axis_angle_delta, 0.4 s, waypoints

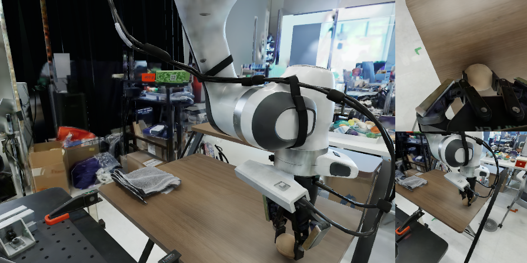R 597 -180 23, -2 -1 -100, 28 96 -1, 43. Camera 186 -344 373, 67 69 -27, 72 -70 0

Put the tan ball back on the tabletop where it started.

position: -0.3 0.4 0.0; rotation: 0.87 -0.25 0.43 0.3; gripper: 0.3
